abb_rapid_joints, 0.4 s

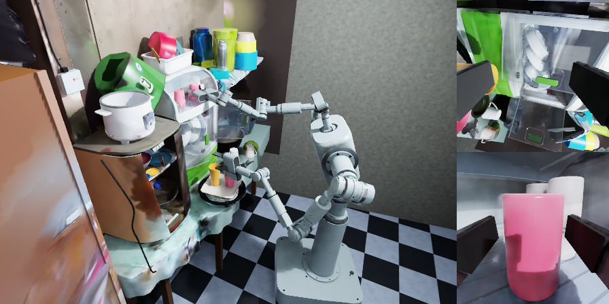R joints 12 81 49 -62 -33 82 57, 920 -427 635, 72 -70 3, -70 -72 -2, 82. L joints -127 -103 134 -112 9 49 -102, 705 -9 347, 78 -61 -14, 16 -2 99, 88. Base. Camera 461 1327 1238, 11 -85 -52, -99 -13 0
T_ROB_R: MoveAbsJ [12.5,80.8,49.4,-62.5,-33.2,81.7,57.1], vmax, fine, tool0;
T_ROB_R: g_MoveTo 82.4;
T_ROB_L: MoveAbsJ [-126.6,-102.5,133.6,-111.9,8.6,48.8,-102.1], vmax, fine, tool0;
T_ROB_L: g_MoveTo 87.8;
Set_base [0.0,0.0,0.0];

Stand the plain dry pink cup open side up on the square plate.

T_ROB_R: MoveAbsJ [12.8,80.7,49.6,-61.8,-32.8,81.1,56.8], vmax, fine, tool0;
T_ROB_R: g_MoveTo 71.4;
T_ROB_L: g_MoveTo 88.0;
